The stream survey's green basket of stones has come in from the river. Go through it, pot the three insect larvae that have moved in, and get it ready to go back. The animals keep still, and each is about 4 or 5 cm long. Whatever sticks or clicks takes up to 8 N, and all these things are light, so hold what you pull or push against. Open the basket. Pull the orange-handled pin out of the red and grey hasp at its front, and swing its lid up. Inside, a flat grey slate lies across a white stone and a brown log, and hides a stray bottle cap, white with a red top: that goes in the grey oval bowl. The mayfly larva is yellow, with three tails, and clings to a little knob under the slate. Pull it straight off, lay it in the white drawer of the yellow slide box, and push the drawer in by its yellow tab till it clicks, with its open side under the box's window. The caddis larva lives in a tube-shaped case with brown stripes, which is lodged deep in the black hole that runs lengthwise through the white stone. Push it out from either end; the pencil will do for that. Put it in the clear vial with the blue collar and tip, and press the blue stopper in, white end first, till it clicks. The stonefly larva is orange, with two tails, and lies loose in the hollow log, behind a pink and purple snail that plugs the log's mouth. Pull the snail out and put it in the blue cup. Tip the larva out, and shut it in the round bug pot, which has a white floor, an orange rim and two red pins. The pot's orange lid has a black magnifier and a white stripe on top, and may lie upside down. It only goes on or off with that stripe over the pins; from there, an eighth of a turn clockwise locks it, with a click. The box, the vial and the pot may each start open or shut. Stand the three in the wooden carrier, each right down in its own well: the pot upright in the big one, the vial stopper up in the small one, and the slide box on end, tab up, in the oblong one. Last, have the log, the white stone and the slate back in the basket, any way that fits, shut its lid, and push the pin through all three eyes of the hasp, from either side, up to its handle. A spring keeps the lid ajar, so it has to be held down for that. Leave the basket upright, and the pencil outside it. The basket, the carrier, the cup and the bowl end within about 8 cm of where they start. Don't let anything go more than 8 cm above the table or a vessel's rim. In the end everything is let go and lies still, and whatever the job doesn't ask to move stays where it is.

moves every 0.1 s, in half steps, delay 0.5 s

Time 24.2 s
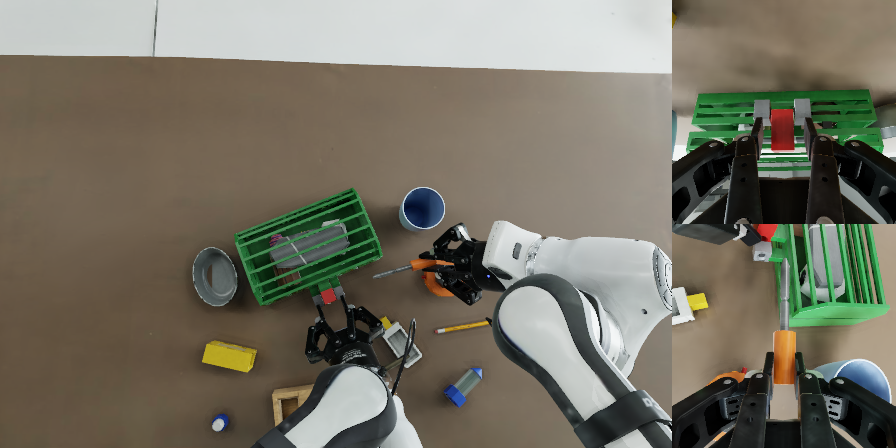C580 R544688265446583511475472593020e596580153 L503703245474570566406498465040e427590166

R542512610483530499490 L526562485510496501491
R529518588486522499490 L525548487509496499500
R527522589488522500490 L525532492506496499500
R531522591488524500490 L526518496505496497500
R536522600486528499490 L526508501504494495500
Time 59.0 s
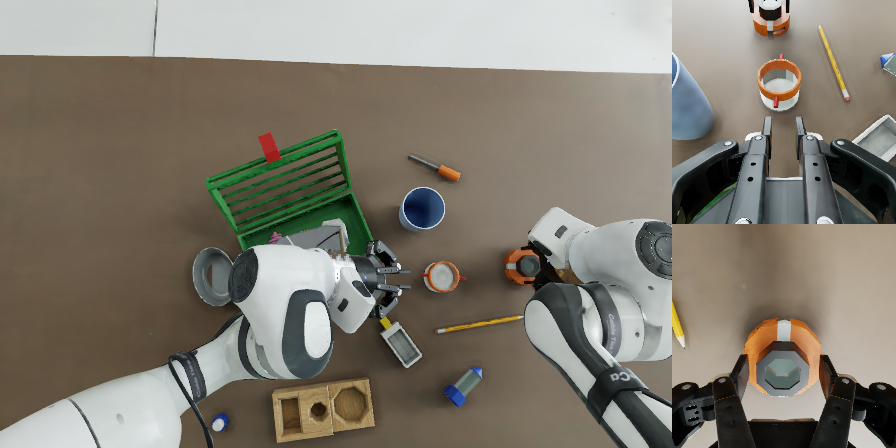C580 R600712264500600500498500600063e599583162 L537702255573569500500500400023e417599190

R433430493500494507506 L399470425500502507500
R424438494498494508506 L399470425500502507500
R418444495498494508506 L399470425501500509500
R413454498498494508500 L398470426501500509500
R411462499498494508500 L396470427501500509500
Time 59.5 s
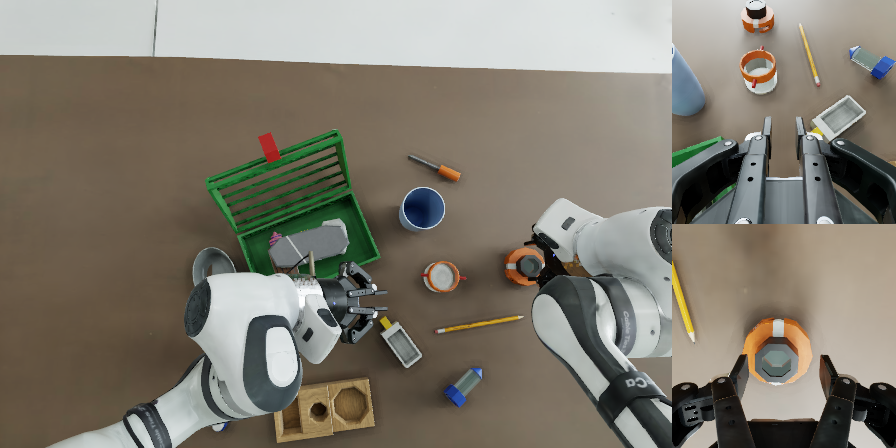C580 R597704265499600499496501600063e599582160 L525695246573568501501500400023e412589176

R411468499498496508500 L397470429501500506500
R409478500498496508500 L395468430501498506500
R407486504498496508500 L397468429
R406494507496496509500 L402468426
R406498510495498508506 L426476439
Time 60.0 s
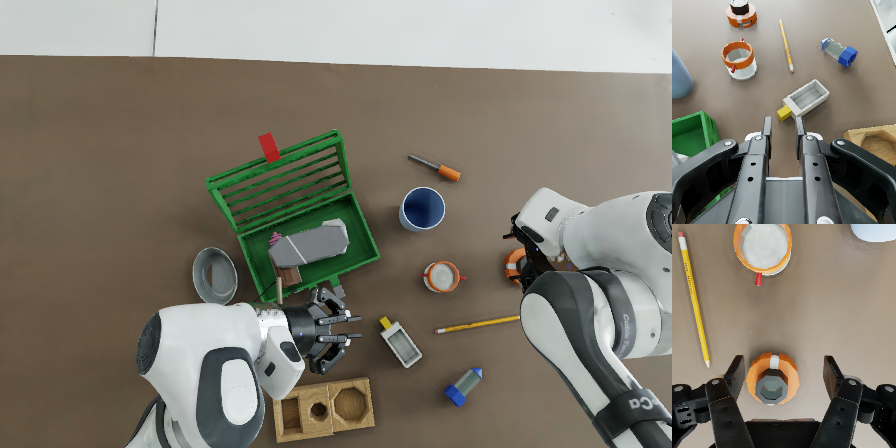C580 R582693266493600498491501600069e598581157 L513690235573568499499500400023e411582155

R407502511495498508506 L447484455
R408502513497498507506 L466492467
R405502512497498507500 L476498475
R405500512497500507500 L480500479494498501500
R405498512495500508500 L482498481493498500500
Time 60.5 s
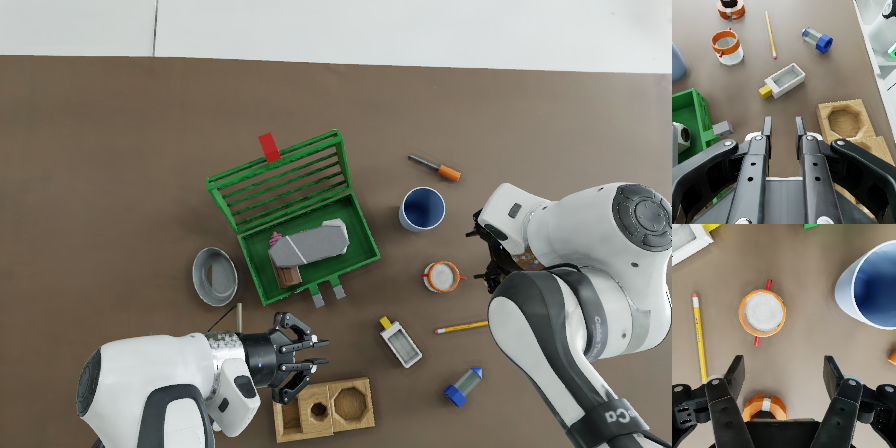C580 R564688267486599497485501599069e596581158 L499685226572570499499501400023e412581133

R405498512495500508506 L482498481494498501500
R405498512495500508506 L482500481494498501500
R406500514495500508506 L483500480494498501500
R406502514495500508500 L483500480494498501500
R404504515497500507500 L483500480494498501500
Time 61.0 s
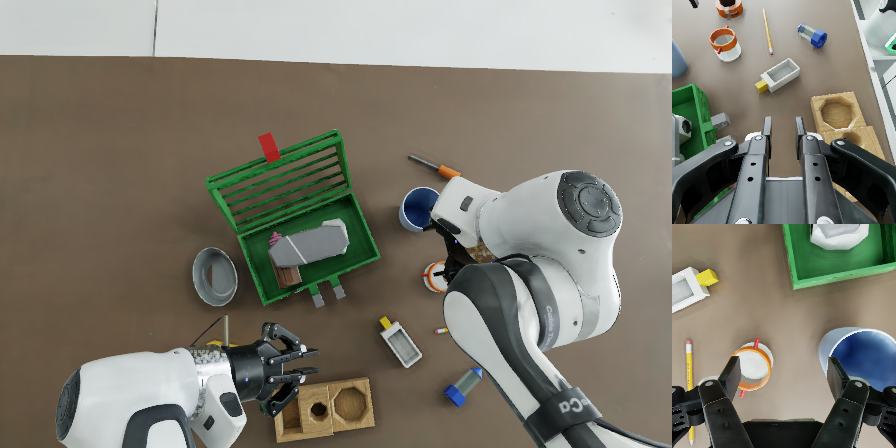C580 R545688268480598495480501598075e592583163 L496683223571570501499503400023e412582125

R404506515497500507500 L483500480494498501500
R403516514497500507500 L483500480494498501500
R404526515496502509500 L483500482
R407532516498502508500 L485498486
R412544520499504505500 L489498490
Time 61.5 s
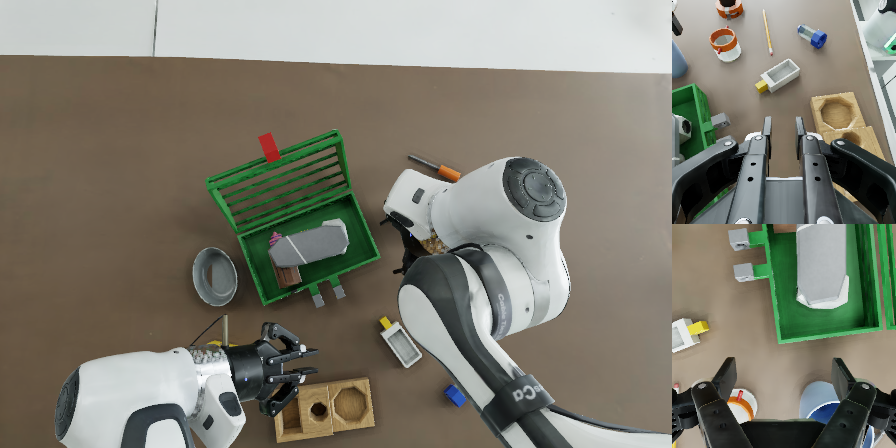C580 R527687270474596493475500597081e588586168 L496683223571570501499503400023e412582125

R419548520499506503500 L494498494
R428548520499506503500 L495498496
R440542520499506503500 L496500498
R459528517501508502500 L496500498
R471526515500508500500 L496500498
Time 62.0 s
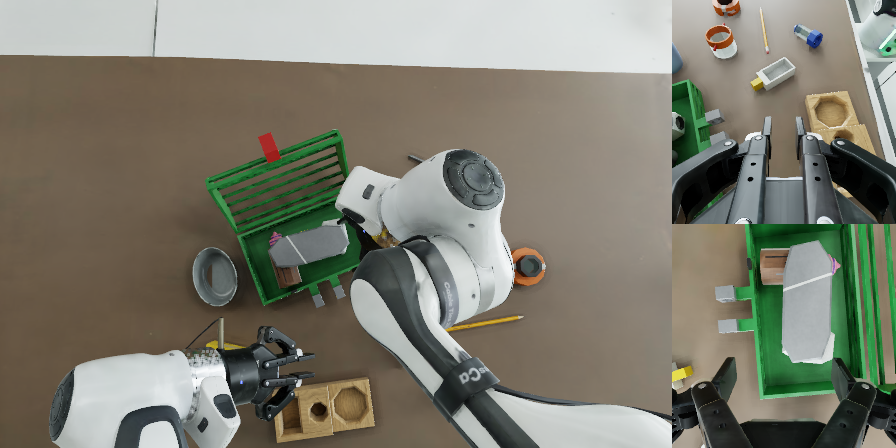C580 R509689271469595490471500596081e582590175 L495684221572570500499500400023e412583123

R480524510500508500500 L496500498
R484524508502508499500 L496500498
R485524506502508499500 L496500498
R485524506502508499500 L496500498
R487524505502508499500 L496500498
